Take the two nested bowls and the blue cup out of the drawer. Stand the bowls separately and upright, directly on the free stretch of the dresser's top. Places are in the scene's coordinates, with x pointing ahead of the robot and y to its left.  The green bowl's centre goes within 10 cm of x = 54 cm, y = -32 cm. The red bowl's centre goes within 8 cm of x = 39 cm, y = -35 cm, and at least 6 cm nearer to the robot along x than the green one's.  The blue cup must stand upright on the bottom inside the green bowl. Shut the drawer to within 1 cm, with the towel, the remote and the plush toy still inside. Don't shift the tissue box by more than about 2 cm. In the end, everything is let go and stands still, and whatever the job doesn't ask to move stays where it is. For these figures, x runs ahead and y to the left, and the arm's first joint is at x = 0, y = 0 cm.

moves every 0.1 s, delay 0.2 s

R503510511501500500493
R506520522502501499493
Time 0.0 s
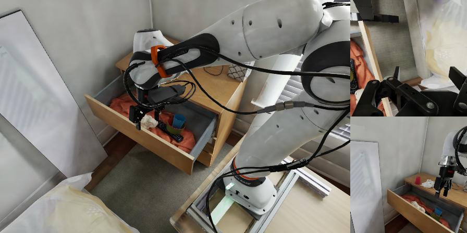C551 R474661367492595468431472434088e574552332

R509529533502501499495
R509527532
R510529534502500499494
R509530536503500499494
R510532539504500500494
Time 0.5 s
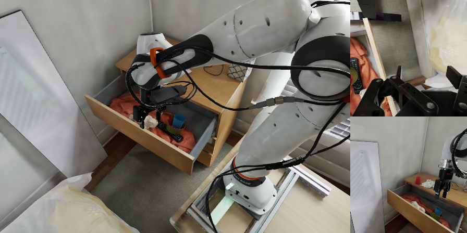C551 R477668375493595469429473435082e570552335

R509527532503500500500
R510528533503500500494
R510529534504499499494
R511531538504499499494
R509526532503499499500
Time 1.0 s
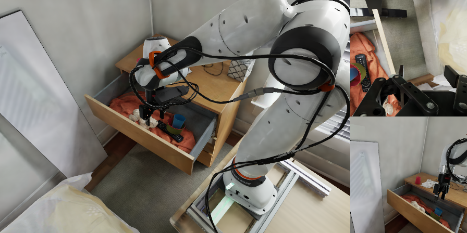C551 R480678386493596472428476435069e563552341

R508528534503500499494
R507528536503500499494
R507531541504500499495
R506525535503499499500
R506528536503499499493
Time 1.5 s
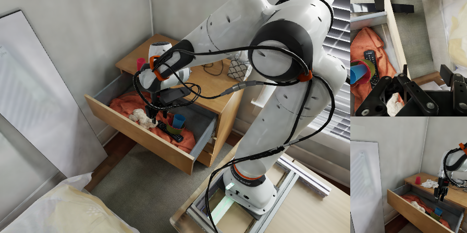C551 R484689396494597475426479436063e557553347

R506530537503499499493
R506533540504500499495
R505528534503499499500
R506530534503499499493
R506532535503499499493
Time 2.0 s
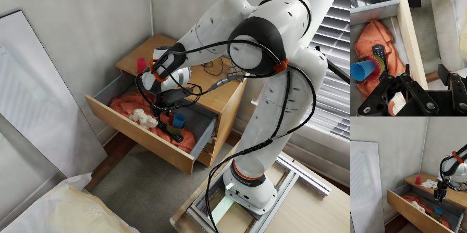C551 R487699407495597478425481436056e550557355

R506535538504500499492
R505530533503500499500
R505532532503500499494
R505534533503499499494
R505538535503499500494
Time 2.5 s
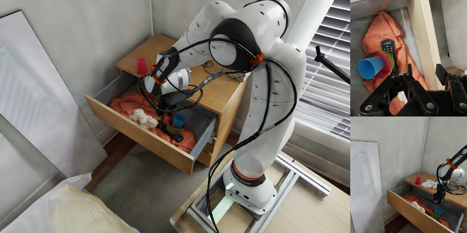C551 R490710417496598481424485437048e543562364

R504532530
R504535530502500500494
R503537530503501500494
R502539531503501500495
R501534527
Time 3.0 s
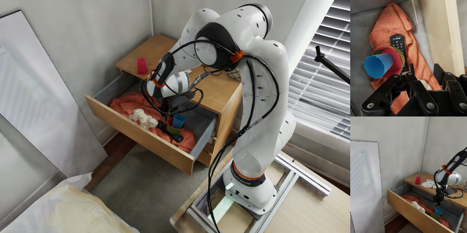C551 R493722425498599483424488437036e536569373

R501532524502500501494
R500528522502500501494
R499524520502500501495
R499521517
R498517515
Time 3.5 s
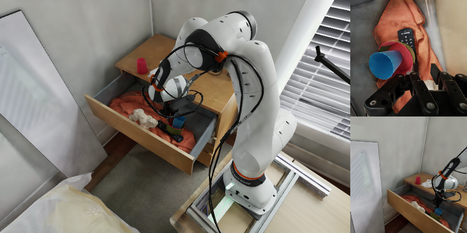C551 R495733432499599486423490437030e531576380

R498514513
R498512512
R498511511502500502500
R497510511
R497510510
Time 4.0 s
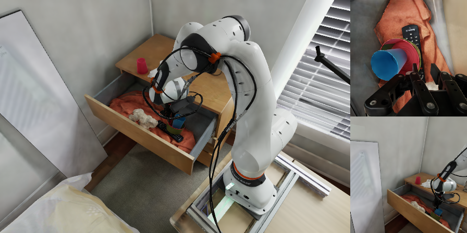C551 R495739435499599486423491437030e529580383

R497508508
R497506507
R497504506
R496502506
R496501505
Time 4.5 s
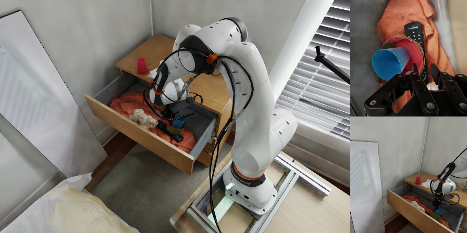C551 R496741436500599487423492437030e528582385

R496500505
R497501504
R498501502
hold
hold
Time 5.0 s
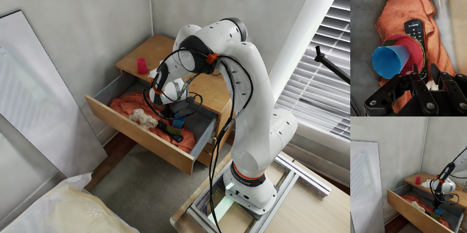C551 R495741437498599488423490437030e528583385

hold
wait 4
R496513500500504499500
R491527500501507499500
R491535499501507499500
R492540497501505498500
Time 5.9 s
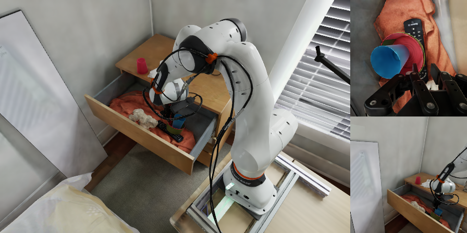C551 R494743437497599488422490438030e528585386

R495536497500504498500
R496529499500503499500
R497518501
R497509502
R497502502500502499470
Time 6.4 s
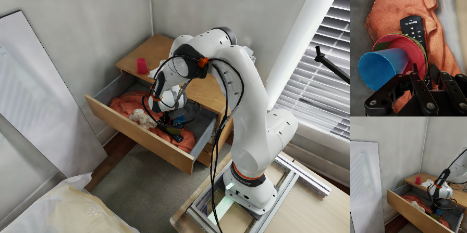C551 R493755436498599488420491440030e524592390

R498499502500502500470
R498499501500502499472
R500499499500502499482
R502500499500501499491
R502500499
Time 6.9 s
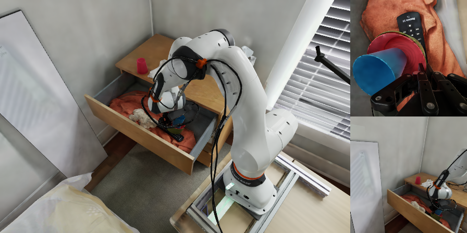C551 R491756437497599488420491441004e523594391

R502500499
R502500499
R502500499
R502500499
R502500499
R502500499
R503492498
R503484497
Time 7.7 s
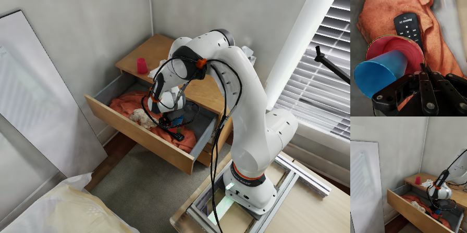C551 R492756437497599488419491442004e523594390

R503464497
R504445497
R503426495500500499496
R502414493501500498496
R503431490
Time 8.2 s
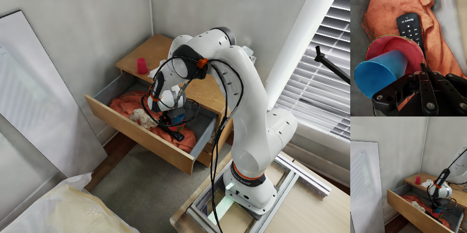C551 R492749438499599490419493441004e524589387

R503431488503501497496
R505432487505501495496
R506426489506500492496
R504420488507500492496
R503416488507500493496
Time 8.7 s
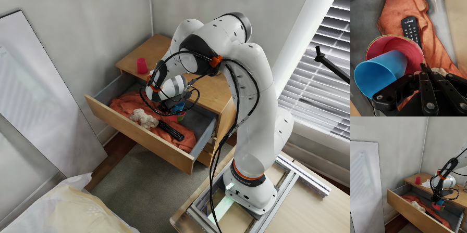C551 R492725439505600496419502441004e530574374

R504415488508501493496
R506438489505501496496
R506461489
R506481490
R507493492
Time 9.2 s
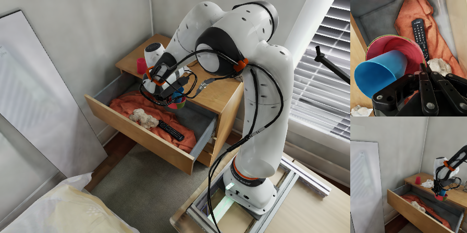C551 R491700438513599506420514442004e537563362

R505496494
R502496495
R500494496
R500494497
R500494498
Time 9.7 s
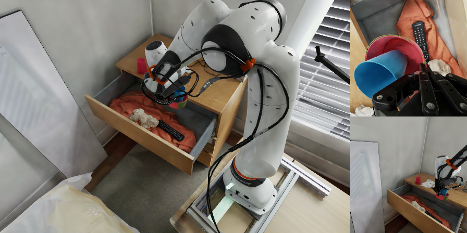C551 R493700437514599505420514442004e540561360

R501496499
hold
hold
hold
R499502500
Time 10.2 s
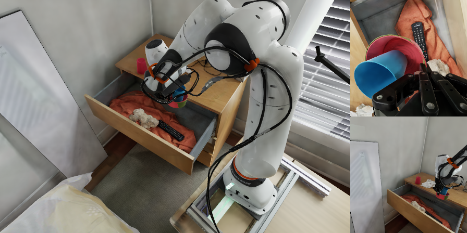C551 R493698436513599505419514442004e541560359

hold
R499501501
R499501501
R499501501
R499501501
R499501501
R507502514501500499496
R514503528503500499496
R521504540504500499496
R518504539504499499496
R517506544504499499496
R516507547505498499496
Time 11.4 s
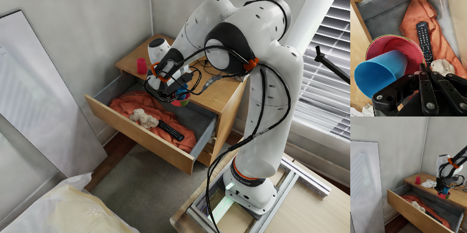C551 R498698442515599506419516444004e541561361

R517508551506498499496
R513508544505498500496
R515508545505498499496
R516508547505498499496
R518507552506498499496
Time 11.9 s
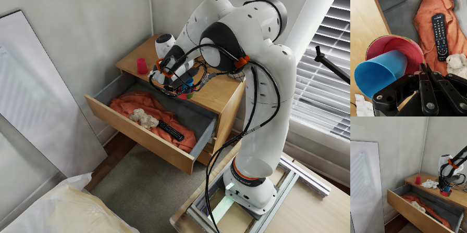C551 R506699454516598511419519444004e540563365

R514507545505498500496
R516508546505498499496
R517509547506498499496
R518510552506498499496
R515509544505498499496
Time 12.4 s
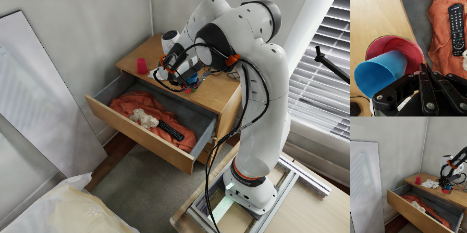C551 R513699467518597515419523445004e538566370

R512520538504498499496
R507529531504498500496
R504532526503498500496
R500531520
R497527515
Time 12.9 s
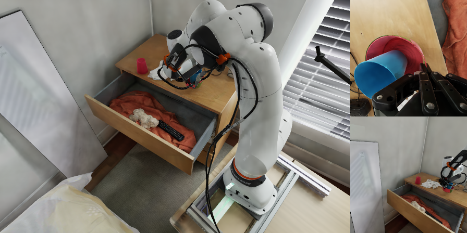C551 R519704477520596520420527446004e536570375

R494521513
R493516511501499503496
R494512510501499503496
R494511509501499503496
R495509509500499503514
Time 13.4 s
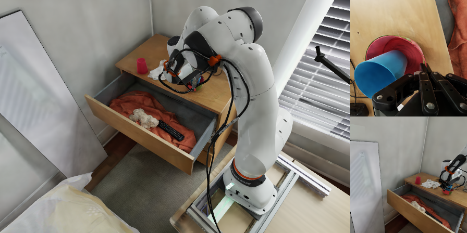C551 R520710479521596520421529446004e533574378

R495508509500499503514
R495508509500499503513
R496508508500499503500
R496509507500500503500
R497508506
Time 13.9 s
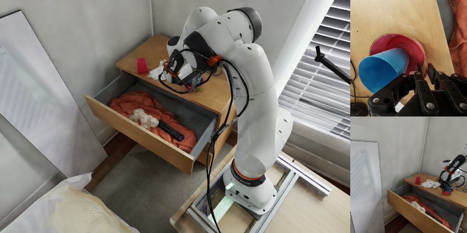C551 R519710480520596520421528446018e532575379

R498506505
R498504503
R498501501
hold
R500498499
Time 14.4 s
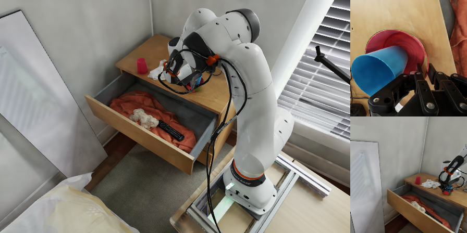C551 R518712481518596520421527446018e532576381

R500492497496499503500
R499487494491499506500
R499482491487499508500
R500476488485499509500
R500478489488499506500
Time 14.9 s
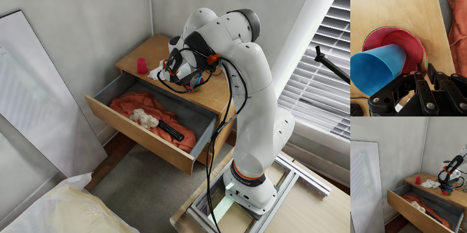C551 R517712482514598516420521444018e534576382

R500482489492499504500
R499488488495499501500
R499494487496499500500
R499496487496500500500
R501495488496500499500
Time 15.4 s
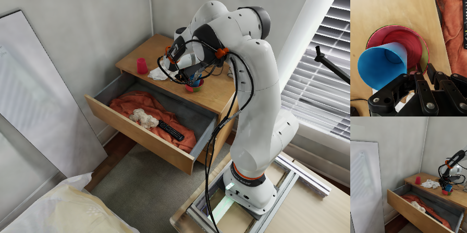C551 R517708482508599509420512441018e539574383

R502494491
R502494494
R502495497
R502498498
R502501499
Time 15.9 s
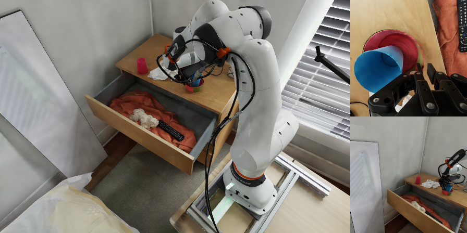C551 R517706479508600506420510441018e539574383

R502502499
R502502499
R502502500
hold
hold
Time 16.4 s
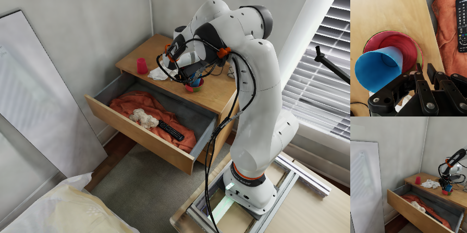C551 R517706478508600505420510441018e540573382

hold
hold
hold
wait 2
R502502500
R503504498
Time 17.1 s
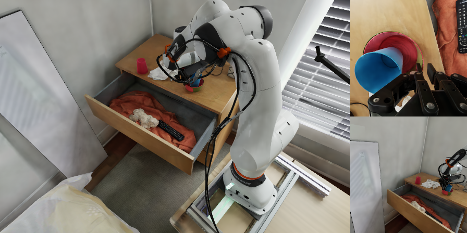C551 R517707478509599505420510441018e540573382

R503504498
R503503499
R502502500
hold
hold
hold
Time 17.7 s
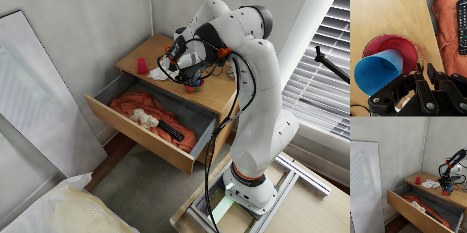C551 R518708478509599505420510441018e540573382

hold
hold
hold
R500499500500500501482
R500499500500500501482
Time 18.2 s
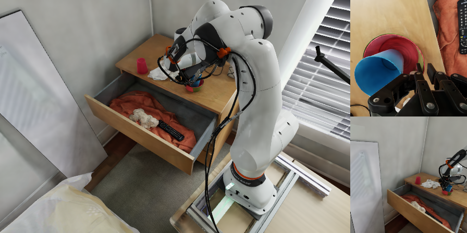C551 R518708478509599506420510441018e540573382

R500499500500500501485
R499499499500500500495
hold
R498499499
R498499499
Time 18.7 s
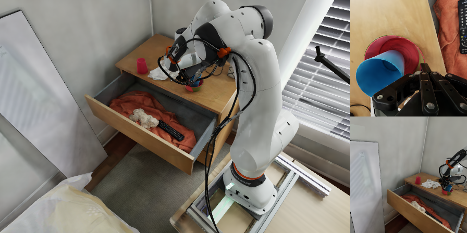C551 R519708478509599506420510441003e540573382

R498499499
R498499499
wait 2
R499496499
R500492499
R501478499
R501466499
R503455498
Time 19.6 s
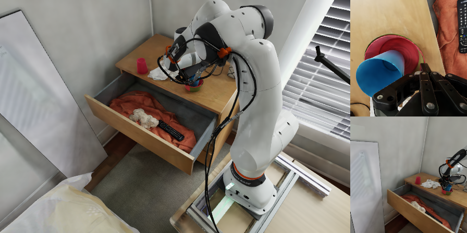C551 R518706478508599507420510441003e541572381

R504449497
R505461496
R505476496
R505491497498502498497
R505501497498502498497
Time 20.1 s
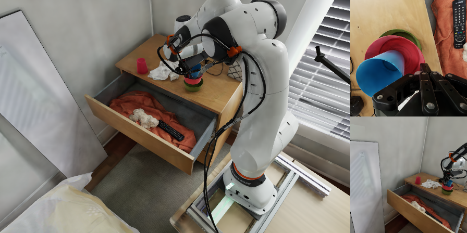C551 R517691479506599508421510440003e544567376

R505504498498502498497
R503503499
R502501502
R500501503
R499501503
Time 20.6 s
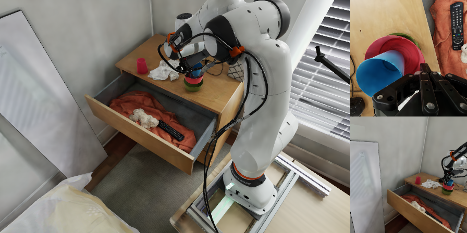C551 R519691477507600506420510441003e545566375

R499501504
R499500504
R499500504
R499500504
R499500502
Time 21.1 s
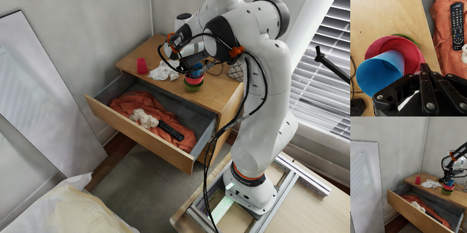C551 R519691477508600506420510441003e545566375

hold
hold
hold
hold
R513499492500503500497
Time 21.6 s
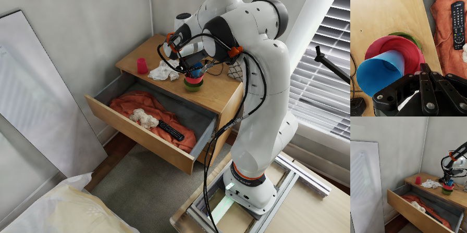C551 R518691478508599506420510441003e545566376

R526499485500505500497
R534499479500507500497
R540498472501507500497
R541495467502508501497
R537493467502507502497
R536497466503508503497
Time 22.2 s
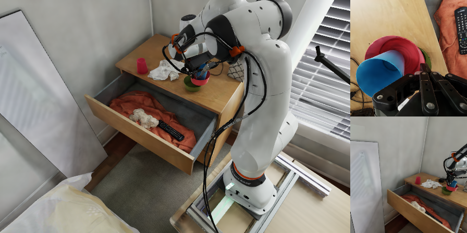C551 R530693474512599504416512448003e547565374

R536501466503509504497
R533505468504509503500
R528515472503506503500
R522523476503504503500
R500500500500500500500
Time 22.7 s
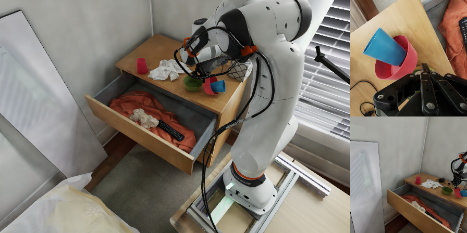C551 R544694466513599503410513458000e553561370

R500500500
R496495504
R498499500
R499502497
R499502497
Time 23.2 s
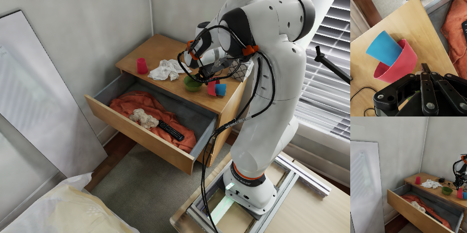C551 R545695465513599503410513458000e554560369

R502478497
R505455498
R508453498500509502514
R510457498502517504500
R512471496502523505506
R513484495502526505500
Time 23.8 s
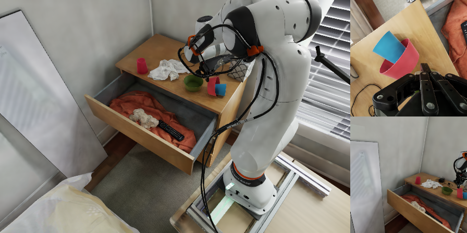C551 R547686466514599502408514464011e556559366

R513492495501527505500
R512496495501528506500
R512497495501528507509
R513497496501529507509
R513497496501529507511
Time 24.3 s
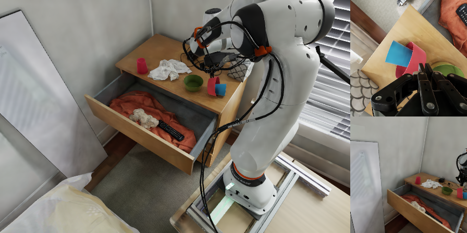C551 R553683466511599500401511496010e560557364

R513497496501529507500
R513497496502529507507
R512497496502529507500
R512497495502529507508
R512497495502529508500
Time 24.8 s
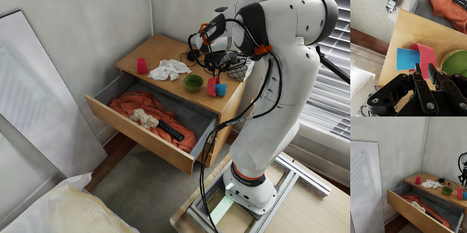C551 R559683466507600499405507531025e561557364

R513497495501528510509
R515497495500527512506
R516498495498526514511
R518498495496525516506
R518499496495525517511
